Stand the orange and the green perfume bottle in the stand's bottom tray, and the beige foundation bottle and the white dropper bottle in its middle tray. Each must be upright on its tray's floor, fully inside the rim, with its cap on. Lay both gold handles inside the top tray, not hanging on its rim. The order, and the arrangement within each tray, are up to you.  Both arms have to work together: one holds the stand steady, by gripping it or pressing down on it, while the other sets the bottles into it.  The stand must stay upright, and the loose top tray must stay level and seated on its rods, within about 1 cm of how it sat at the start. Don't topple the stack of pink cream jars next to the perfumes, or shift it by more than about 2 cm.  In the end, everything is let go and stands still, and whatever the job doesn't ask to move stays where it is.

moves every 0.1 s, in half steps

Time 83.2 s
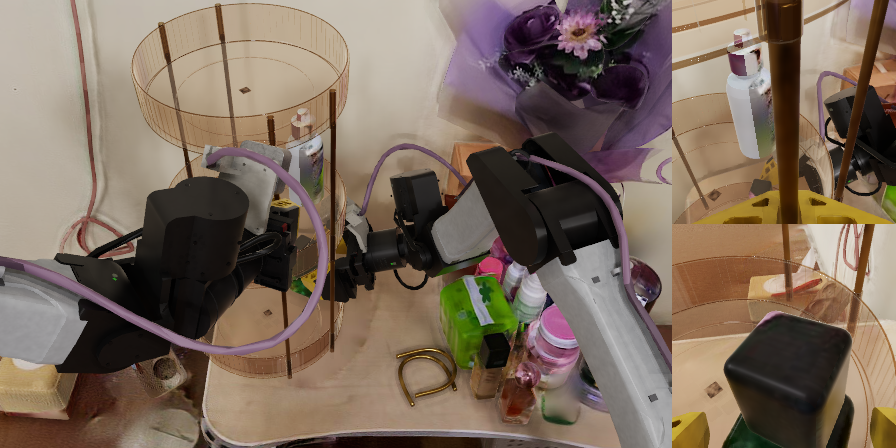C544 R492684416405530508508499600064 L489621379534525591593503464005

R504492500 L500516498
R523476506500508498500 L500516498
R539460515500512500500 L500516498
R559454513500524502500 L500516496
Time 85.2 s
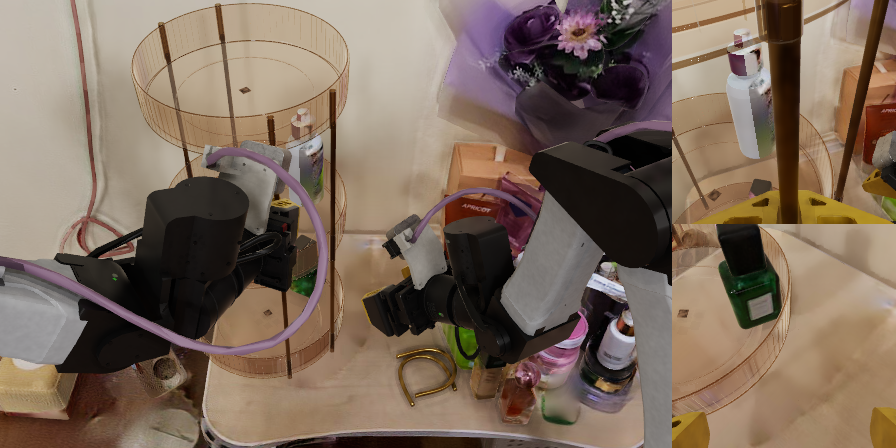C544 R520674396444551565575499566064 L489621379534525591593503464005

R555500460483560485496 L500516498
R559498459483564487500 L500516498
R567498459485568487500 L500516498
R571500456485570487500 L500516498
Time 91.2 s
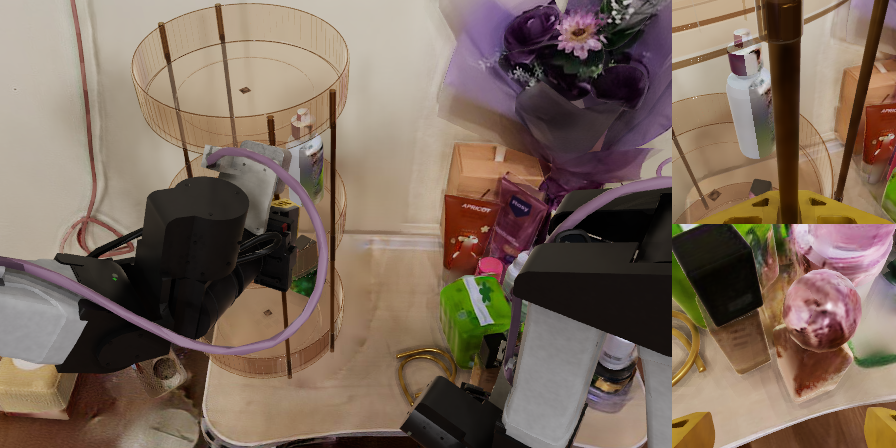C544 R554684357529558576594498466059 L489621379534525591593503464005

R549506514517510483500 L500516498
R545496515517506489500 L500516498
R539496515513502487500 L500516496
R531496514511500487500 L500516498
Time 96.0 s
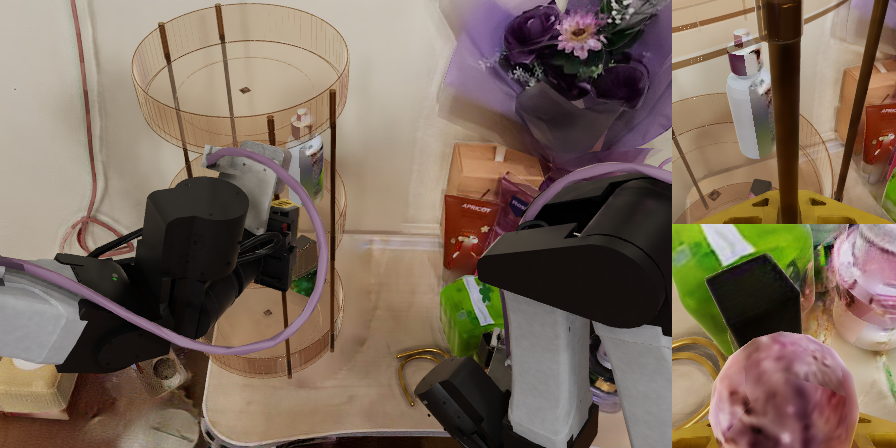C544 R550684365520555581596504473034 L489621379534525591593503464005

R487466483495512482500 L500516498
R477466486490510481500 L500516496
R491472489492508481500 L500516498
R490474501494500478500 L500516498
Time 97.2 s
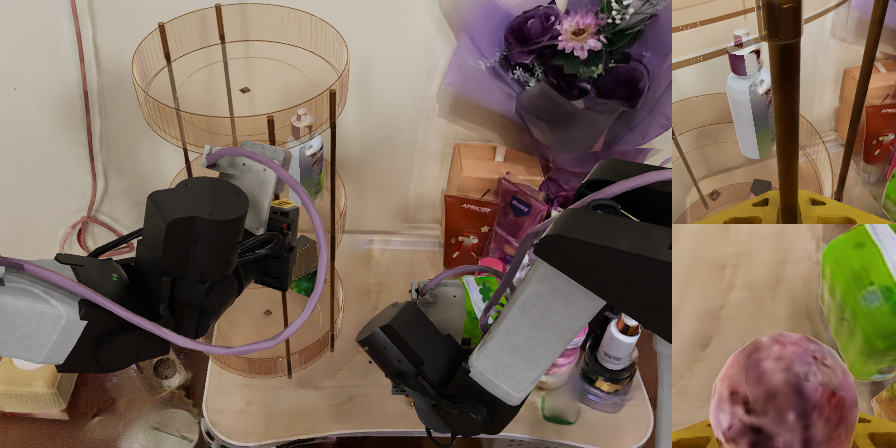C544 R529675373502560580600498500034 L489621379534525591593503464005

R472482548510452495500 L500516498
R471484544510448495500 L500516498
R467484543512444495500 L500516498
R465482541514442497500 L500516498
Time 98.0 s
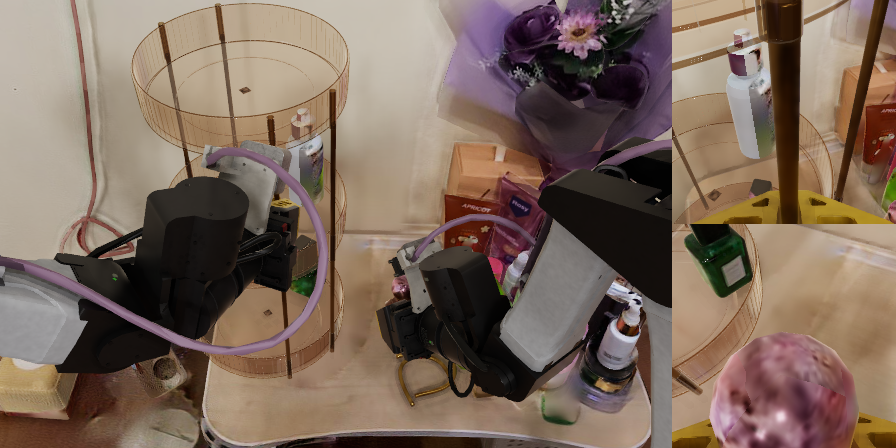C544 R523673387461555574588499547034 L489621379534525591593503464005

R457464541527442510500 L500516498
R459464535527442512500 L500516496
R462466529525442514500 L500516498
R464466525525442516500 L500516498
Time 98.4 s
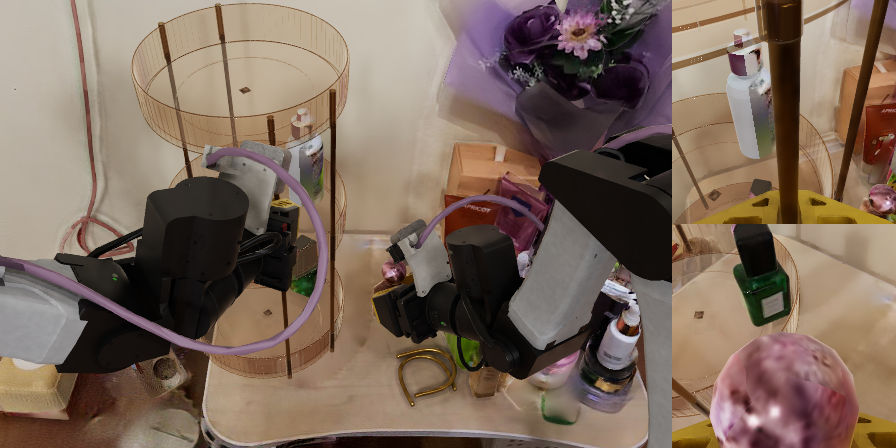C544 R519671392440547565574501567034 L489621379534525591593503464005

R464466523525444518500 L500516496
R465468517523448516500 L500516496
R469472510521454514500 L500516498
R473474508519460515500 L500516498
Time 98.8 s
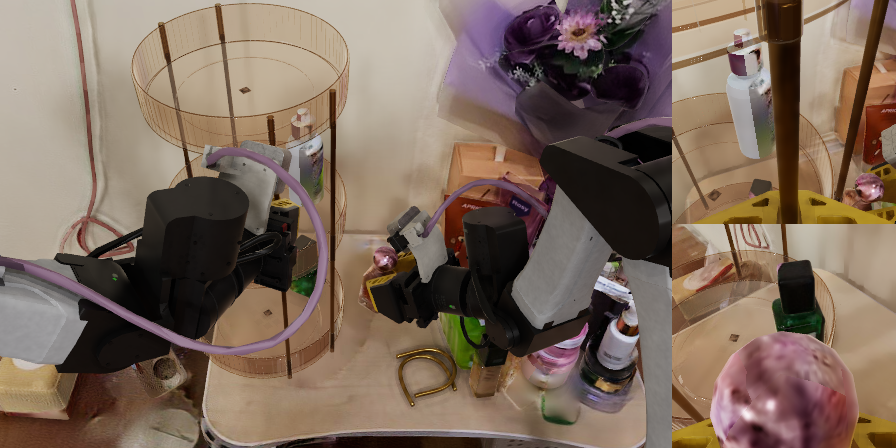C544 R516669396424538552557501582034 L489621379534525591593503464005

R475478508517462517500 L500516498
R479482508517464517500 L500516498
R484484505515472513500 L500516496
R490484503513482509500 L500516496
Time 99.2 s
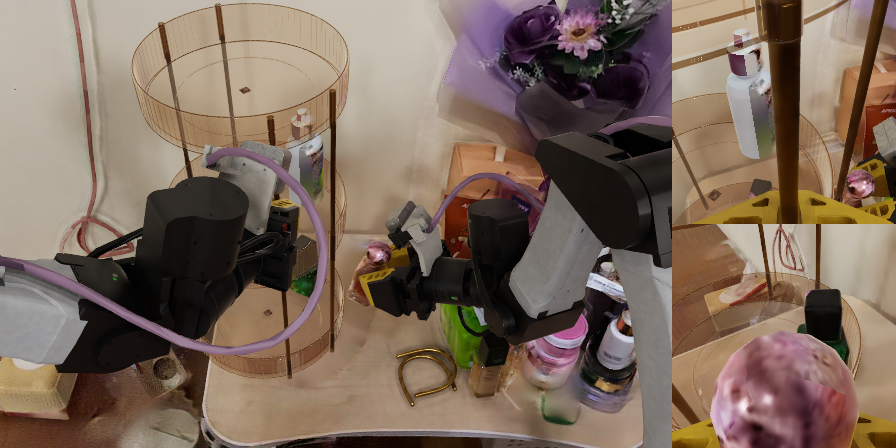C544 R513668397414530542544501590034 L489621379534525591593503464005

R494486500510490505500 L500516498
R496490504508494503500 L500516498
R498492506508496501500 L500516496
R501494508506498500500 L500516496
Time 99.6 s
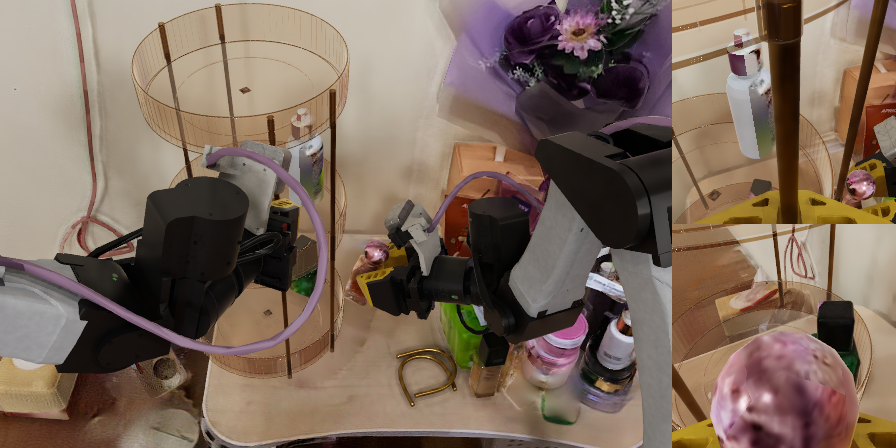C544 R512667396412528539541501591034 L489621379534525591593503464005

R503496508506500500500 L500516498
R503496508 L500516498
R503496508 L500516496
R503496508 L500516496
R503496508 L500516498
R503496508 L500516498
R503496508 L500516496
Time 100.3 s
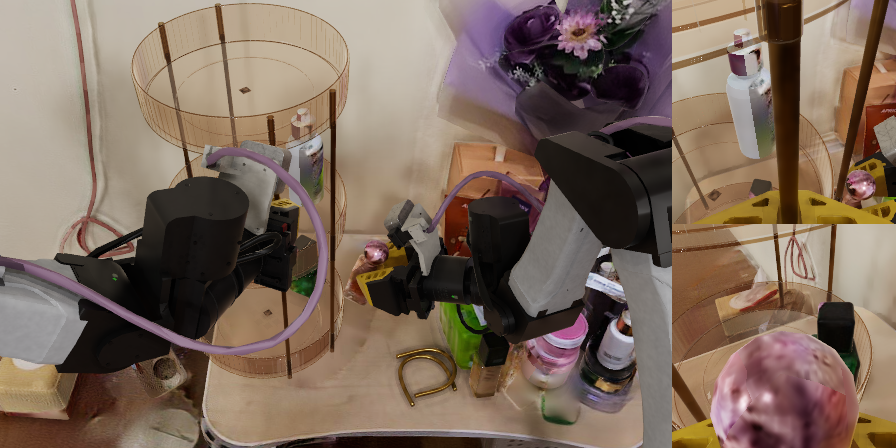C544 R512666397412527539541500591034 L489621379534525591593503464005

R503496508 L500516496
R502498506 L500516498
L500516498
L500516496
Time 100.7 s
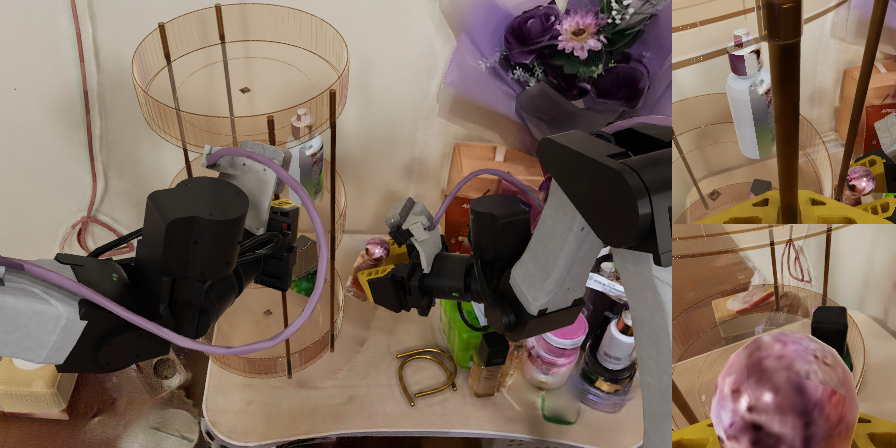C544 R512666397412527540541498591034 L489621379534525591593503464005

L500516496
L500516498
R492498501502490506500 L500516498
R486496501505482510500 L500516498
R482492501505474514500 L500516498
R480490496505470516500 L500516496
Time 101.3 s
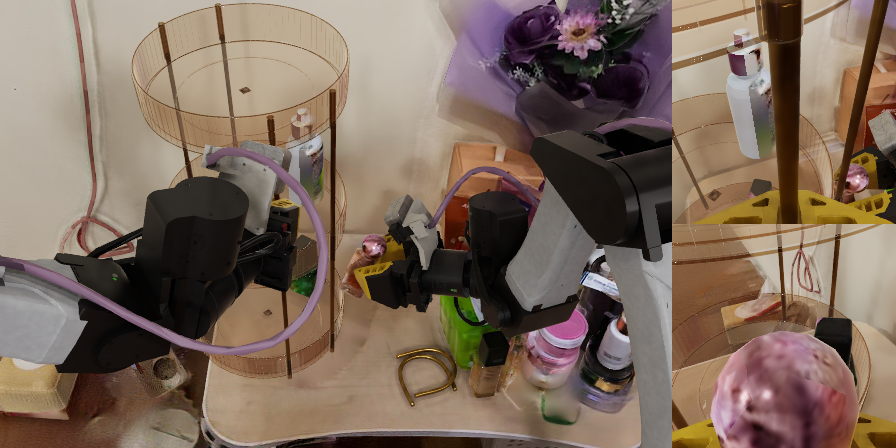C544 R511666399409522534535498594034 L489621379534525591593503464005

R473492494506462520500 L500516496
R465500493504456522500 L500516498
R451522486499450516500 L500516498
R440540475497446510500 L500516496
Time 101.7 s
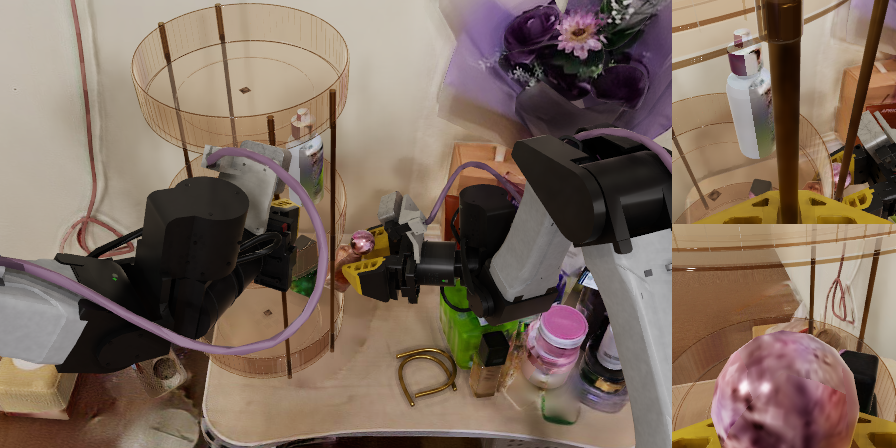C544 R505667402402511516516495599034 L489621379534525591593503464005

R456532471494458506500 L500516496
R464540471490468499500 L500516498
R472550472489474491500 L498516498
R475556486491480485500 L500516498
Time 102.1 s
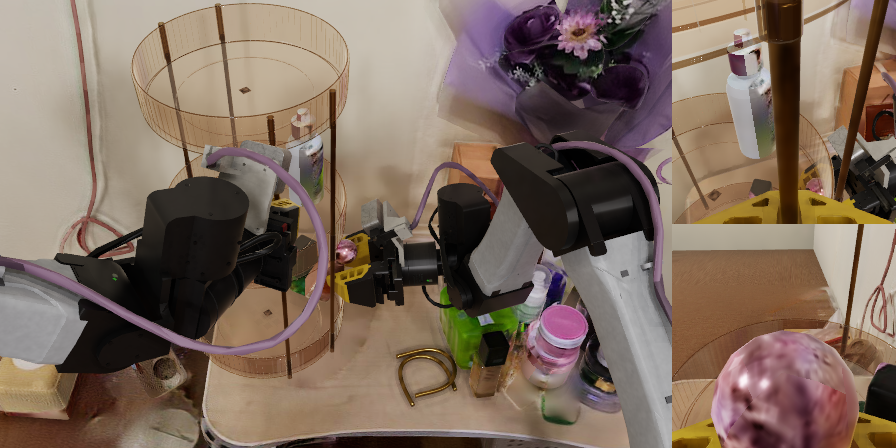C544 R500672401401510501501493600034 L489621379534525591593503464005

R479564488488484479500 L500516496
R483560485486490473500 L500516496
R487554485486494469500 L500516498
R491550485487496467500 L500516498
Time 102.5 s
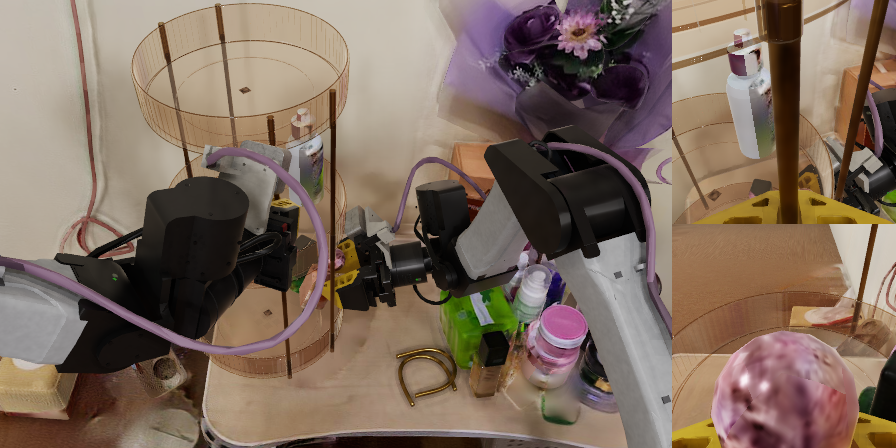C544 R497678402402520496495494600034 L489621379534525591593503464005

R495542486489498465500 L500516496
R497532488491500467500 L500516498
R497522490491500467500 L500516498
R503512492492502477500 L500516496
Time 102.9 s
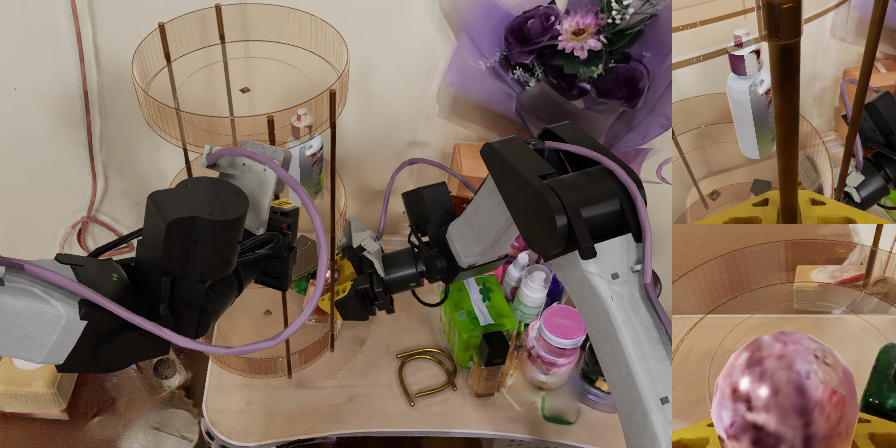C544 R497684402406533495494497600034 L489621379534525591593503464005

R508502497495502484500 L500516496
R510500495495504488500 L500516498
R508500493493504490500 L500516498
R506500494493504490514 L500516496
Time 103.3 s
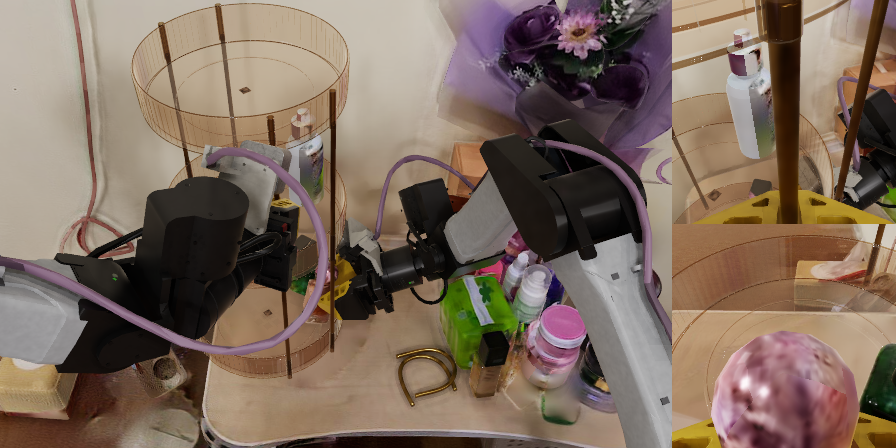C544 R497684402406534495493496600035 L489621379534525591593503464005

R505500492493504490514 L500516496
R503498492493504490510 L500516498
R503498490491502493500 L500516498
R503496490491502493500 L500516496
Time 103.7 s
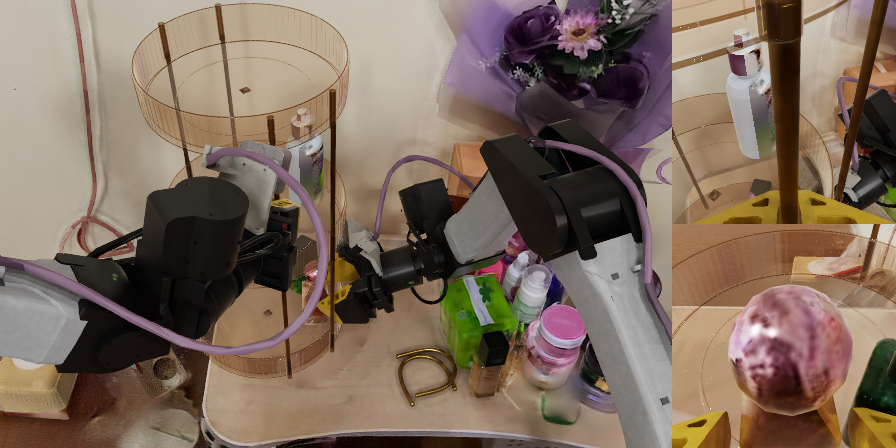C544 R497684403407536496494495600046 L489621379534525591593503464005

R503496488491502493500 L500516496
R519488482492500495500 L500516496
R532478477492500497500 L500516496
R555464482492516497500 L500516498
R569450491492532497500 L500516498
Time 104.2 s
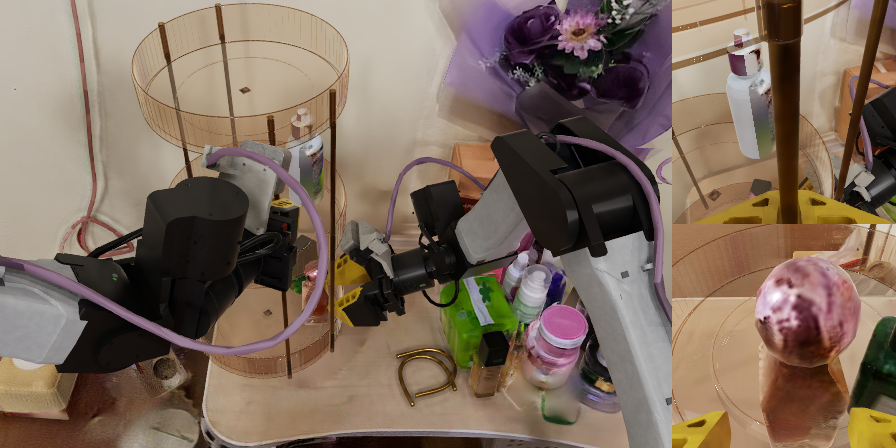C544 R502683401407537499498497600047 L489621379534525591593503464005

R569446491494544494500 L500516498
R560446495496552494500 L500516498
R541456487495554492500 L500516496
R529464484495554492500 L500516496
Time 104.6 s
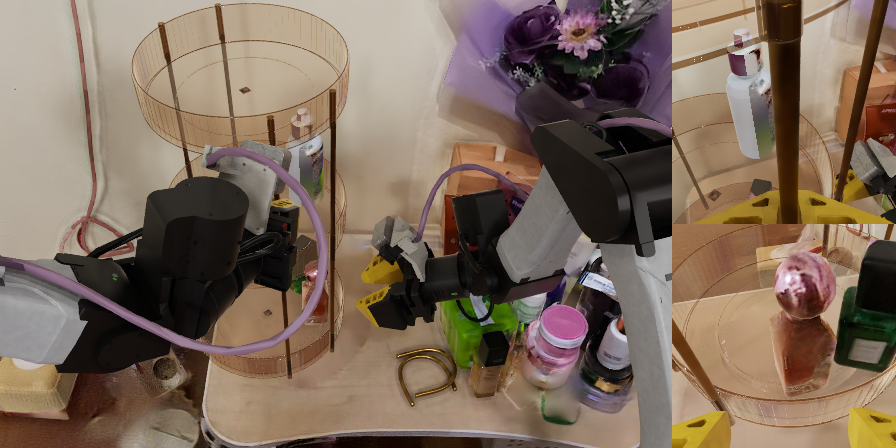C544 R512677397410540519520498598047 L489621379534525591593503464005

R525472488495556490500 L500516498
R523476490495558490500 L500516496
R523478490495560490505 L500516496
R527478490495562490500 L500516498
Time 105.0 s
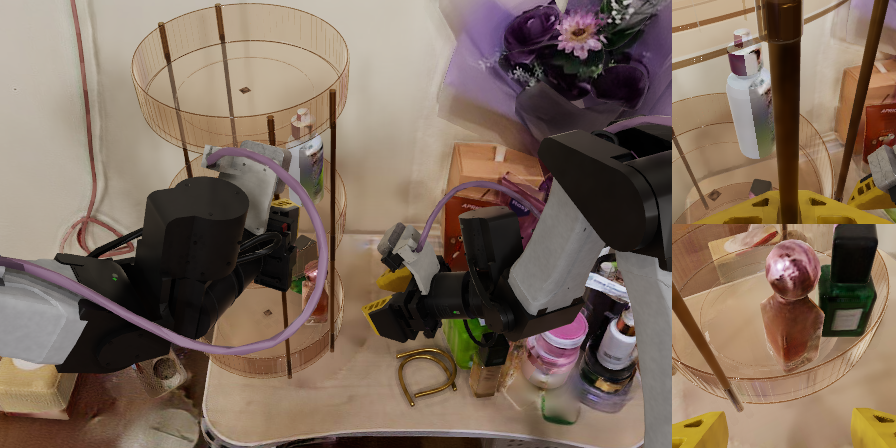C544 R515675392420545539543498590050 L489621379534525591593503464005

R529482490493562490500 L500516498
R531482490493562490500 L500516498
R535488485491564489500 L500516496
R541496481487564487500 L500516496
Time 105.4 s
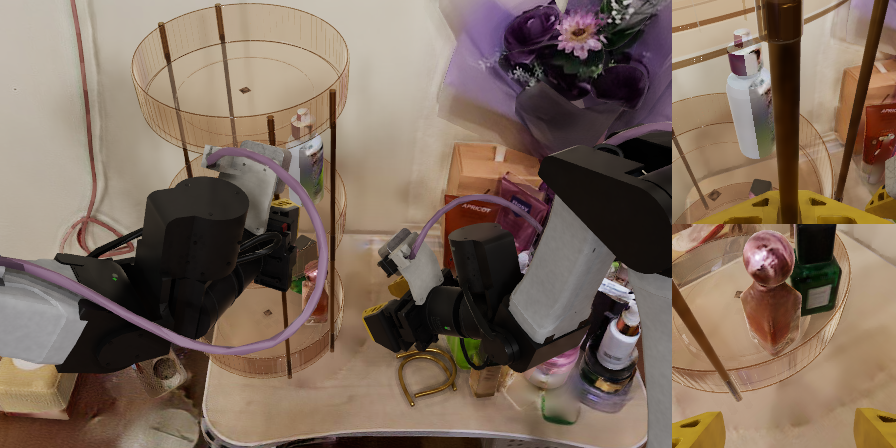C544 R517673388434550556563497577051 L489621379534525591593503464005

R546502474485566487500 L500516496
R552508472483566487500 L500516498
R557514465481568487506 L500516498
R559514465483568489506 L500516496
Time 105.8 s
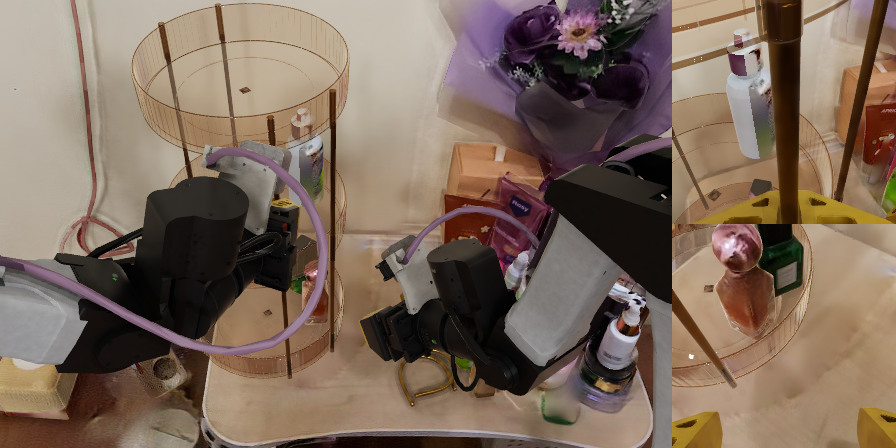C544 R519672384452555568581498559055 L489621379534525591593503464005

R563510463485570491505 L500516496
R567508461487570491500 L500516496
R571508456489572493500 L500516498
R577508452491572493500 L500516498
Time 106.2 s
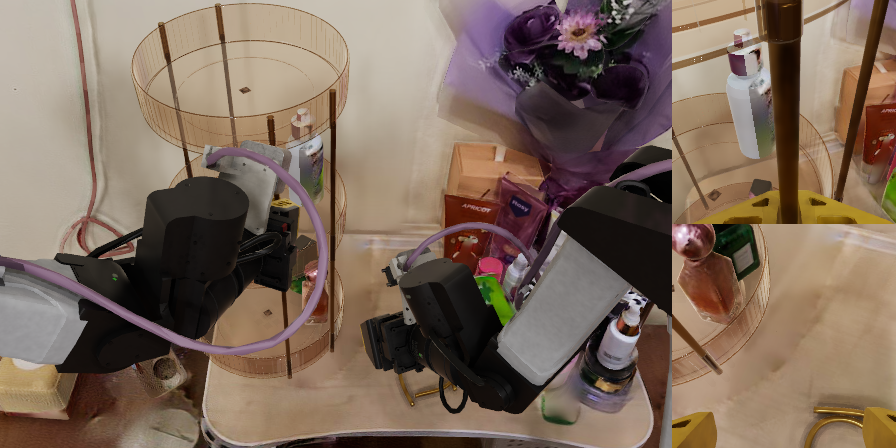C544 R522671378472559576593499536058 L489621379534525591593503464005

R584508447495572492500 L500516498
R590508443497572492500 L500516496
R598504440503572492505 L500516496
R603502436507572489505 L500516498
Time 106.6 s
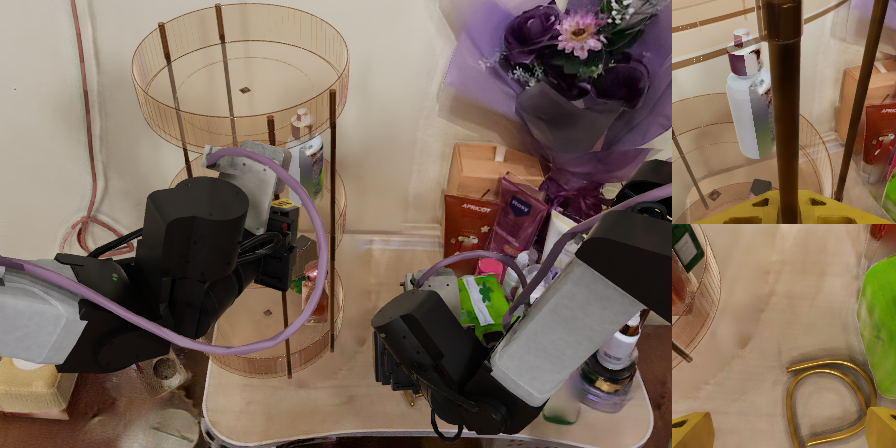C544 R527671371493560580600501509061 L489621379534525591593503464005

R615500431513570487505 L500516498
R623498428519566484500 L500516496
R606494448519550484500 L500516496
R607500454521540484500 L500516498
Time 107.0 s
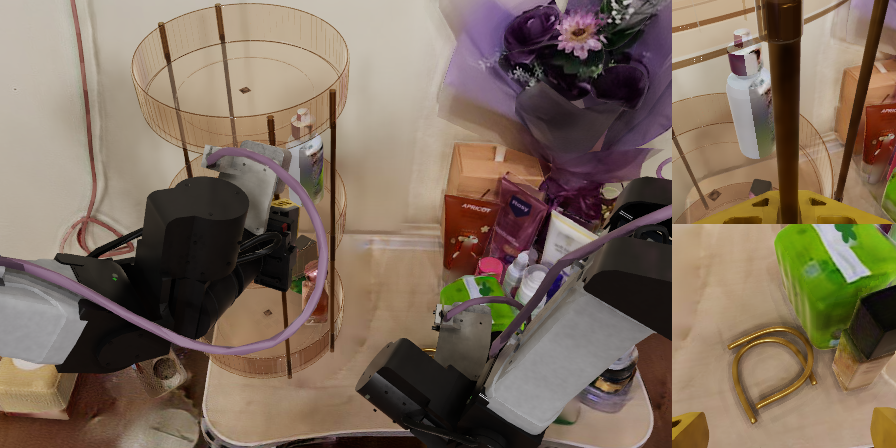C544 R536672362513556582599500485064 L489621379534525591593503464005

R603502462525534484500 L500516498
R590502467521526482500 L500516498
R571508488519518482500 L500516496
R557510508517512483500 L500516496
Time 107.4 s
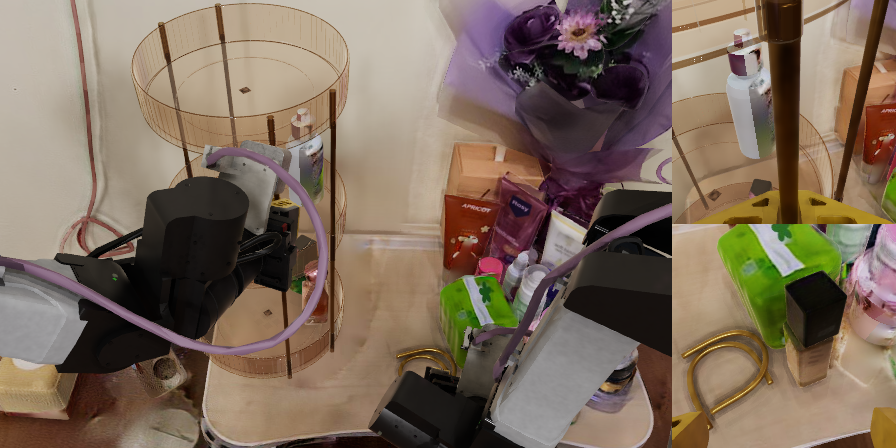C544 R544675359521551583597500475064 L489621379534525591593503464005

R547512514515508485500 L500516496
R536506519513506485500 L500516496
R525500518511504487500 L500516498
R521498516511504487500 L500516496
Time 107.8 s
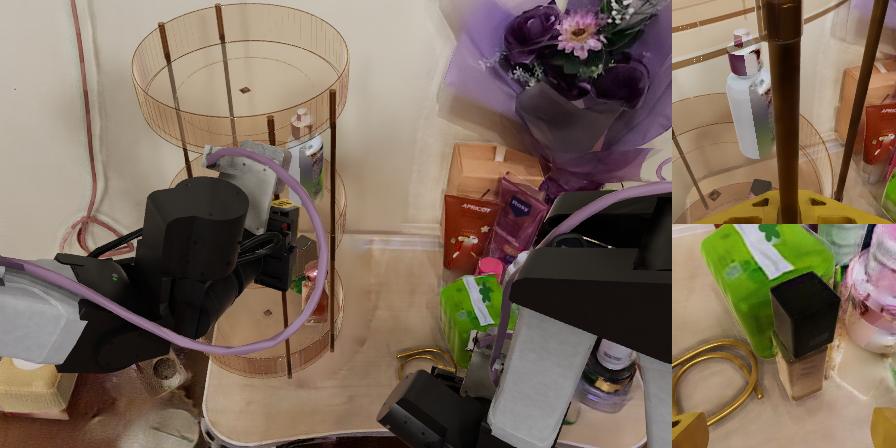C544 R545678362523549584597500474064 L489621379534525591593503464005

R523498512509504485500 L500516498
R523500510507504485500 L500516498
R521500510507504485500 L500516496
R521500510505504486500 L500516496
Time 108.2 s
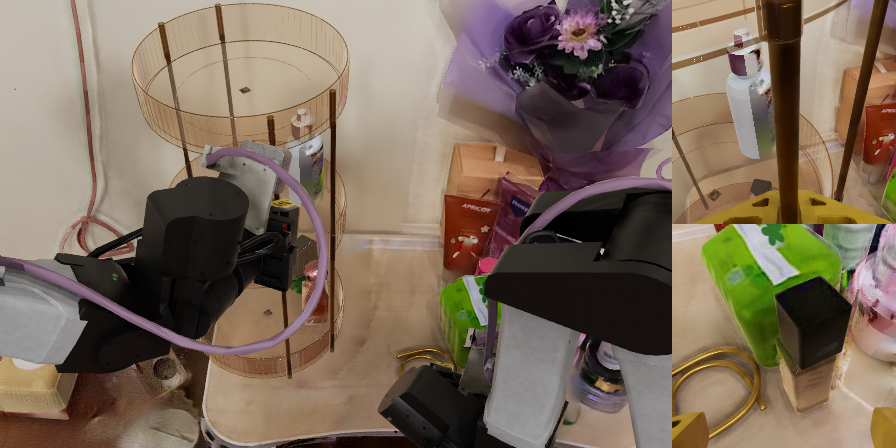C544 R545680364523547585597500474064 L489621379534525591593503464005

R520498504505504486500 L500516498
R522494500503504486500 L500516496
R522494496503504486500 L500516498
R524496494503504486500 L500516496
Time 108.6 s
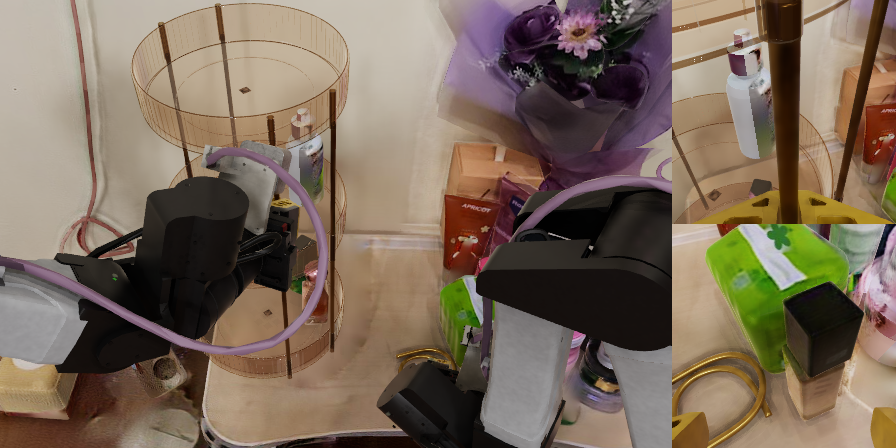C544 R545680365523546586597501474064 L489621379534525591593503464005

R526496494501506486500 L500516496
R527496492501506486500 L500516498
R527498492501506484500 L500516498
R529498492501506484500 L500516496
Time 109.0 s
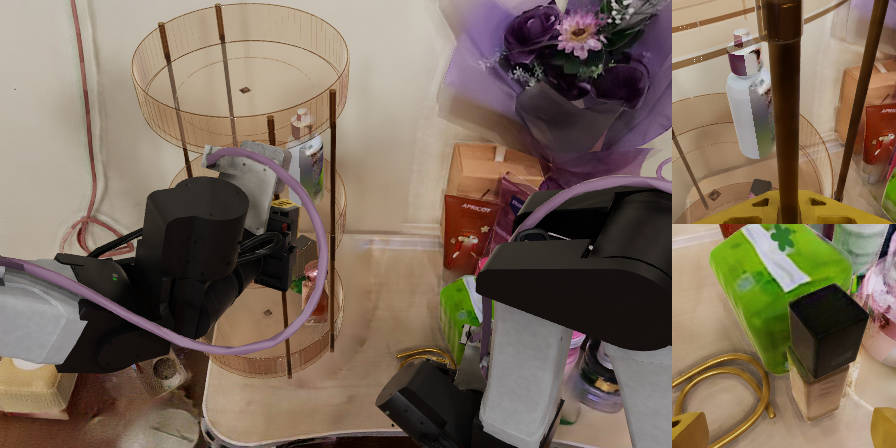C544 R544679366522546586597501474064 L489621379534525591593503464005

R529498492501506484500 L500516498
R531498490501506484500 L500516498
R531498490501506484500 L500516498
R531498490501506484500 L500516496
R531498490501506484500 L500516498
R531498490501506484500 L500516496
R529498492501504486500 L500516496
R523498492501504488500 L500516496
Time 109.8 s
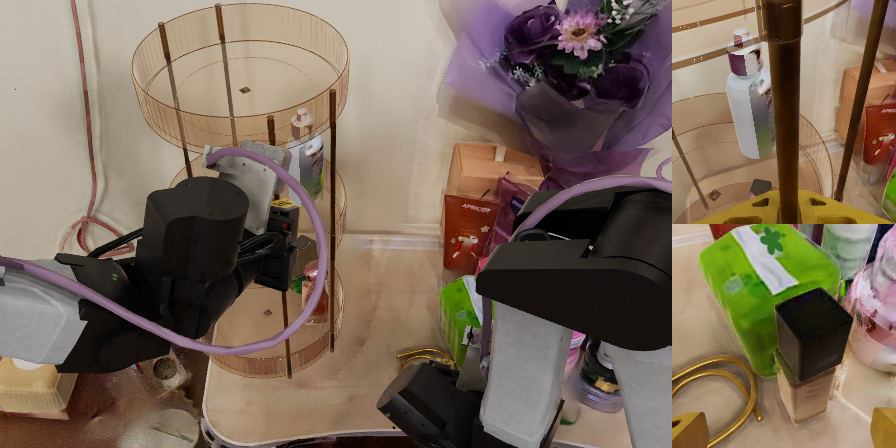C544 R546679365525545586596498473064 L489621379534525591593503464005

R516498495501502492500 L500516496
R512498495 L500516496
R508500497 L500516498
R508500495 L500516498
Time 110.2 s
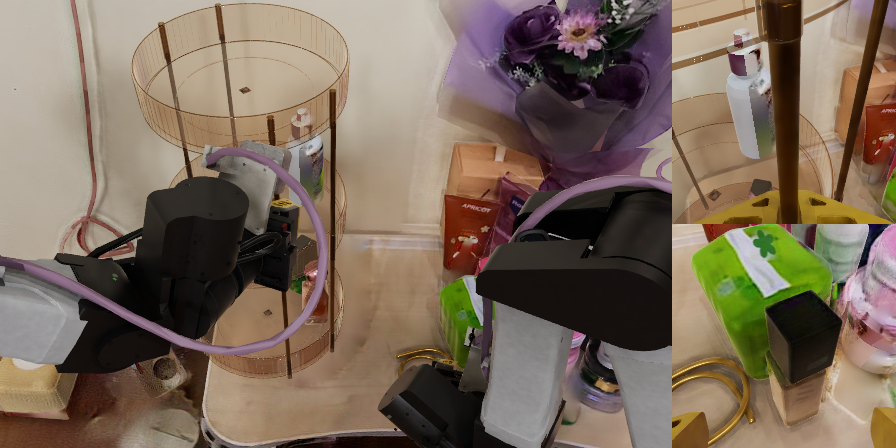C544 R547679365526544586596496472064 L489621379534525591593503464005

R508500495 L500516496
R508500495 L500516498
R508500497 L500516496
R508500497 L500516496
R508500495 L500516498
R505508512 L500516498
R502516528504498496500 L500516496
R503522536506498496500 L500516496
R495518539506498500500 L500516496
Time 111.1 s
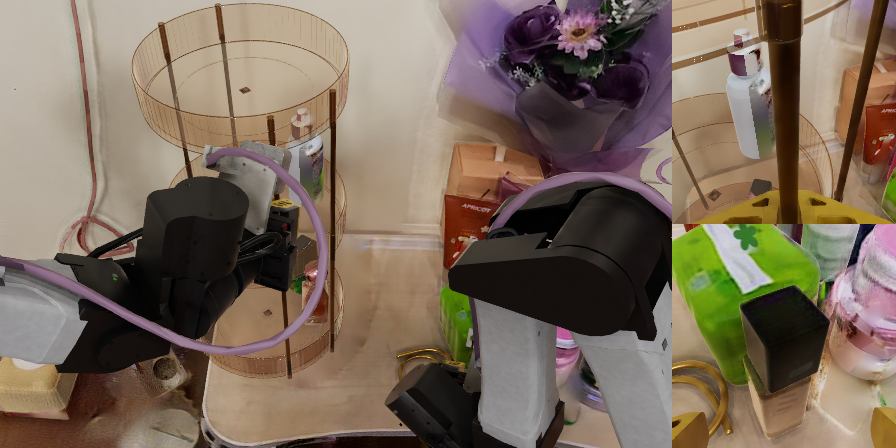C544 R550683368530543585595491471064 L489621379534525591593503464005

R487508535508496505500 L500516498
R485504533509496507500 L498516498
R488506525506494506500 L500516498
R490506523504494506500 L500516496
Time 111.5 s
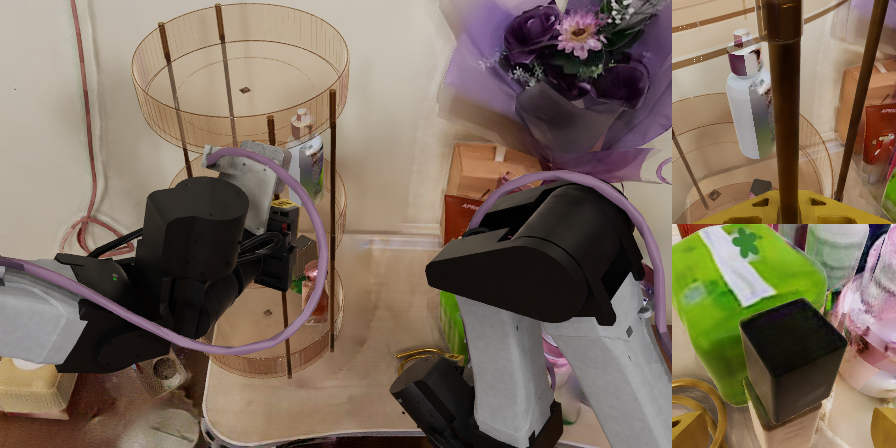C544 R550685371531541586595492470064 L489621379534525591593503464005

R488504521504494506500 L500516496
R487504519502494506500 L500516496
R487506519502494506500 L500516498
R491506517502494506500 L500516496
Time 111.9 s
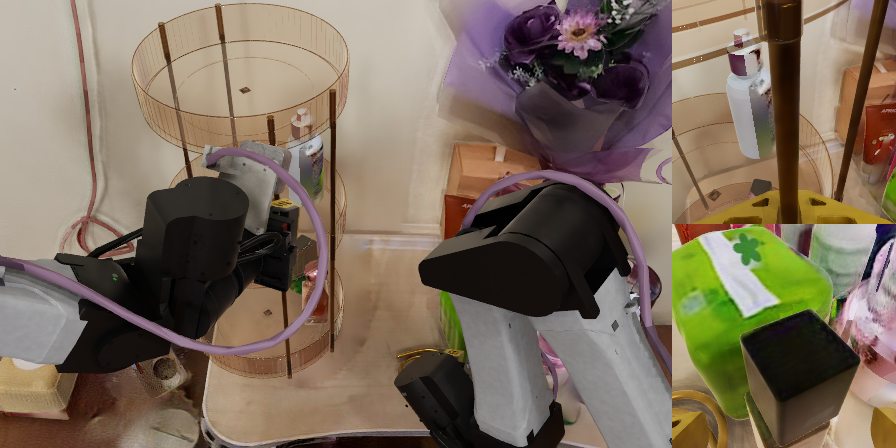C544 R551685374531539587595493470064 L489621379534525591593503464005

R493508519502494504500 L500516496
R493508519504494504500 L500516498
R494506521504494504500 L500516496
R494506523504494506500 L500516496
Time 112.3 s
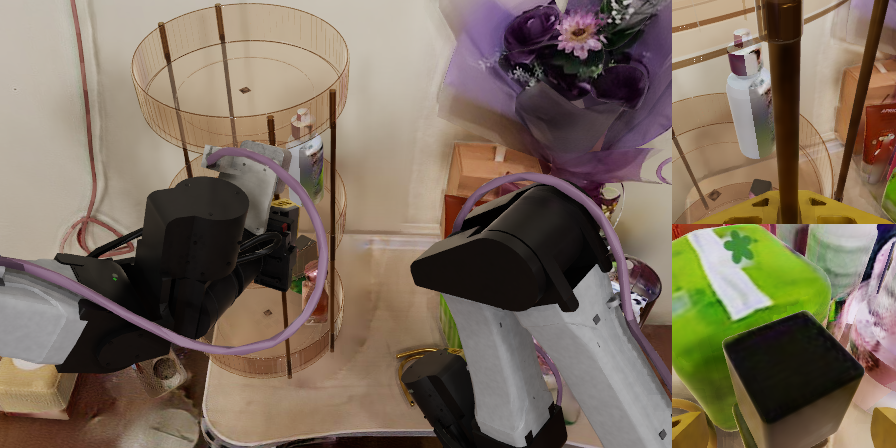C544 R552687376531538587595492469064 L489621379534525591593503464005

R496506522506494506500 L500516498
R498506520506494506500 L500516496
R493506515504494506500 L500516496
R487500511502492506500 L500516498
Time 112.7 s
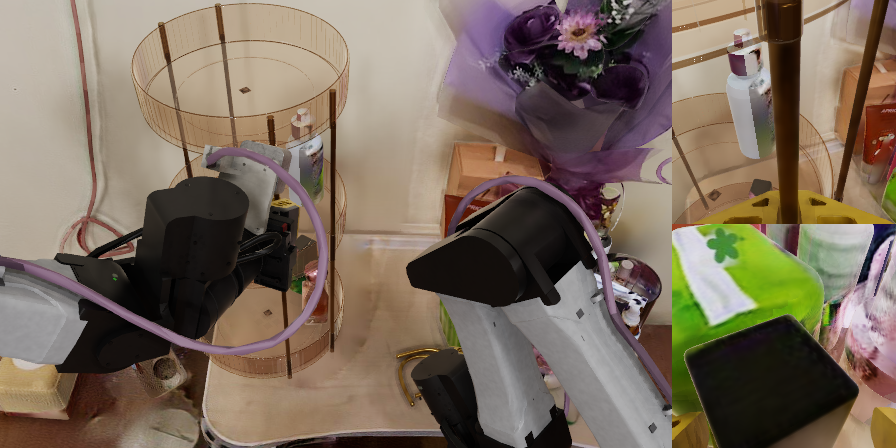C544 R554689377532536587595492469064 L489621379534525591593503464005

R483496509503492508500 L500516496
R485498507500492506500 L500516498
R486500505500494506494 L500516496
R488500505500494504494 L500516496
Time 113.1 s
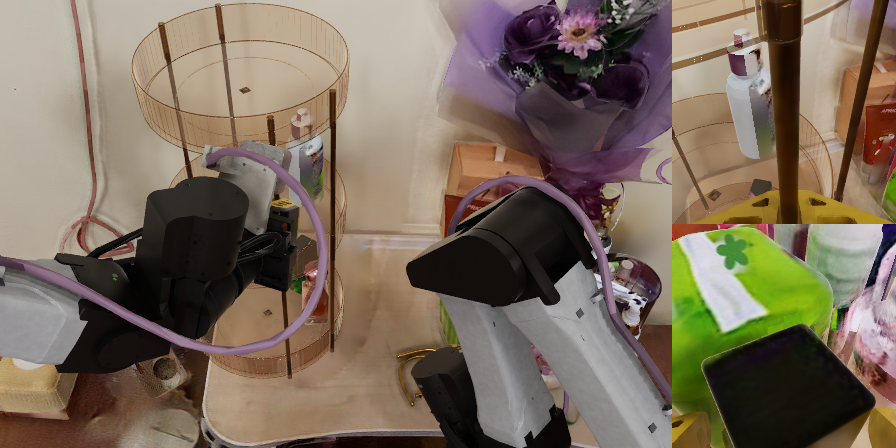C544 R553689378531536588595493469061 L489621379534525591593503464005

R488500505500494504489 L500516496
R488500505500494504489 L500516496
R488500503500494504489 L500516496
R488502503500496506489 L500516498
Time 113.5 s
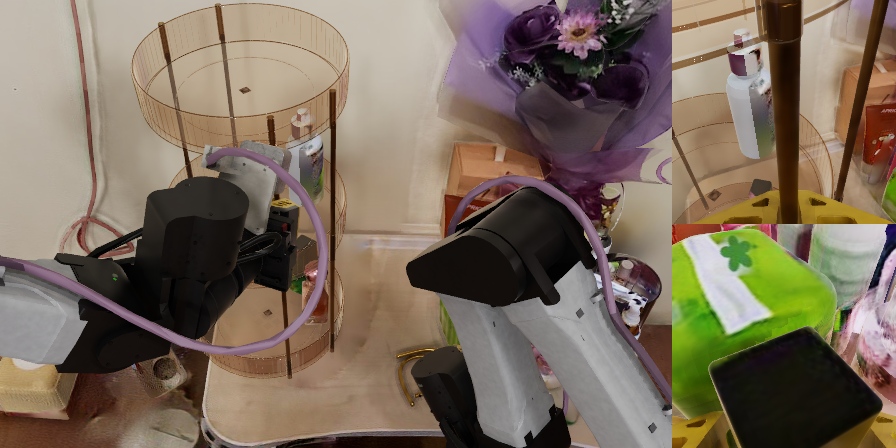C544 R553688378531536588595493470045 L489621379534525591593503464005

R490502503500496504489 L500516498
R492502503498496504489 L500516496
R494502500498496504489 L500516496
R494502500498496504489 L500516498
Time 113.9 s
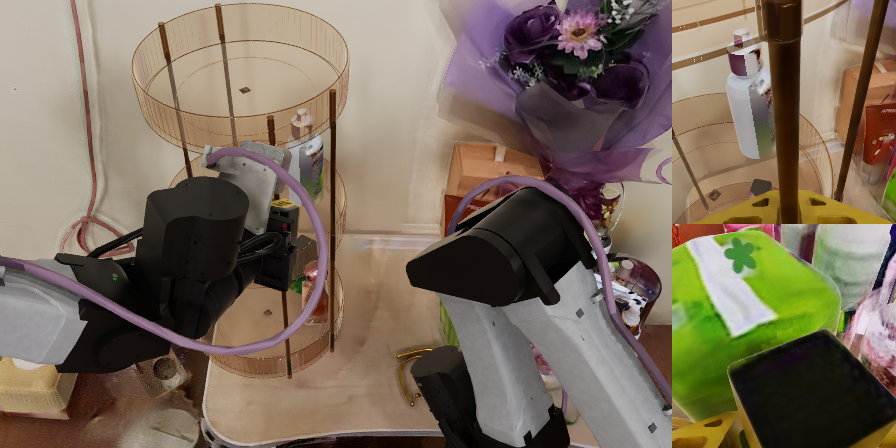C544 R553688379530536588595493470035 L489621379534525591593503464005

R494502500498496504489 L500516498
R494502500498496504494 L500516496
R494502500498496504494 L500516496
R501488486496500504494 L500516496
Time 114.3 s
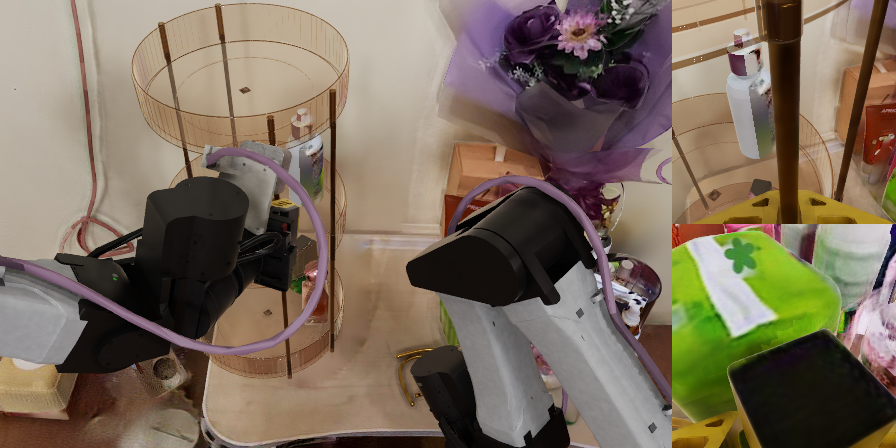C544 R553688379530536588595494470035 L489621379534525591593503464005

R508474471494504504504 L500516498
R493440464492502505500 L500516498
R475412468492500507500 L500516498
R459412485492494505500 L500516496
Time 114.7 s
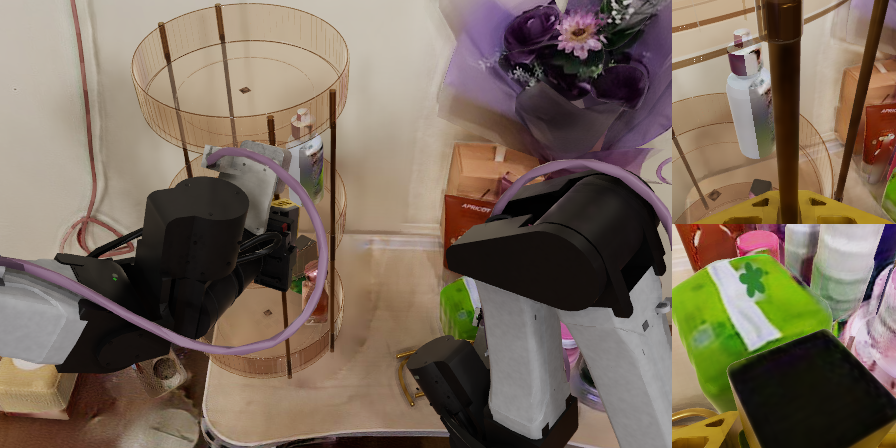C544 R550678375526539588596498472035 L489621379534525591593503464005

R458432497488490501500 L500516496
R462460501481486491500 L500516496
R456466503481480489500 L500516498
R445440520487468493500 L500516498
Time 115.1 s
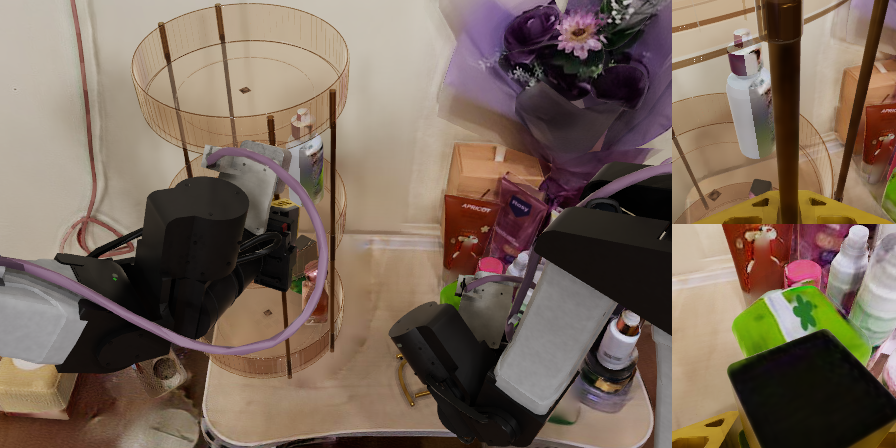C544 R543669376520545587598497479035 L489621379534525591593503464005

R435414537494456494500 L500516496
R441414541502454496500 L500516496
R447422538506458496500 L500516496
R452438530508460493500 L500516496
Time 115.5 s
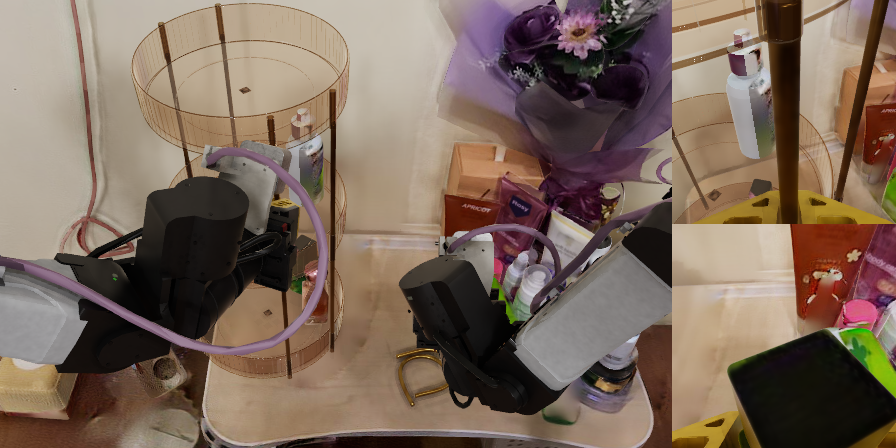C544 R536660381504547588600495499035 L489621379534525591593503464005

R450436530512462497500 L500516498
R447416536516458505500 L500516498
R443400543523452508500 L500516496
R441388543527446514500 L500516496
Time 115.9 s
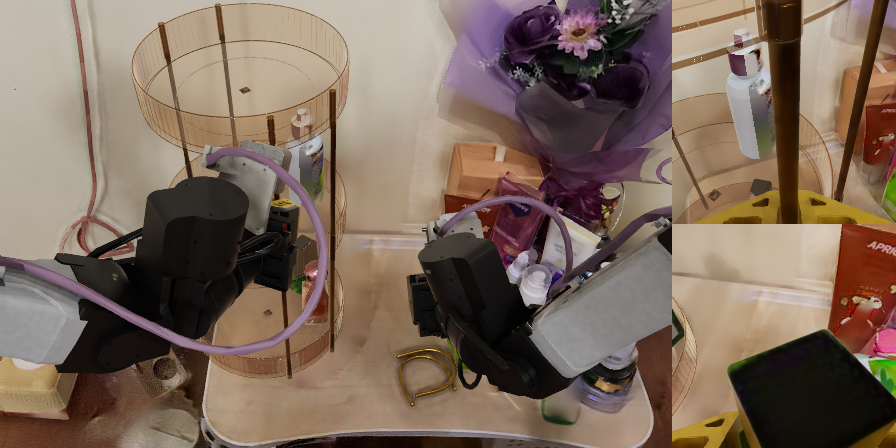C544 R533655384488547587598493517035 L489621379534525591593503464005

R437386541529442514500 L500516498
R437388535529440516500 L500516498
R436386531531440518500 L500516496
R438388527534440519500 L500516496
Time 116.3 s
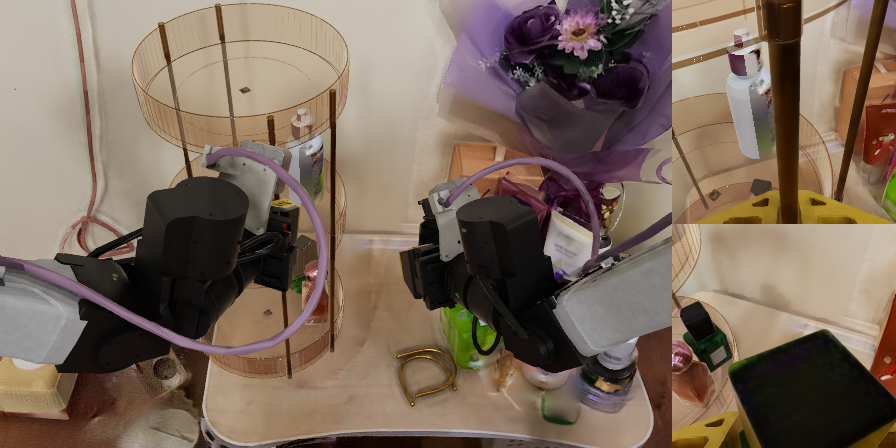C544 R529648389466542584592496540035 L489621379534525591593503464005

R440390523534440521500 L500516498
R441390521536438523500 L500516498
R441390519536438523500 L500516496
R443390514536438525500 L500516496
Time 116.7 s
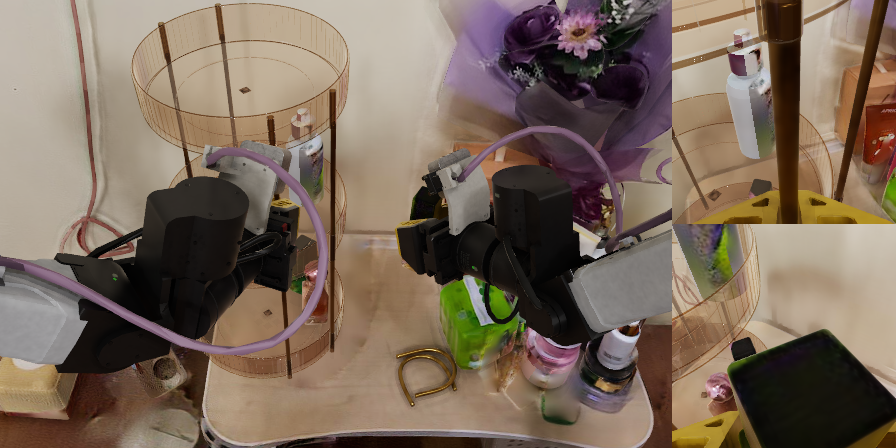C544 R525640393443532576580500560035 L489621379534525591593503464005

R445394512536438525500 L500516498
R448400508534438525500 L500516498
R452402508534440525500 L500516496
R452402506532442528500 L500516496
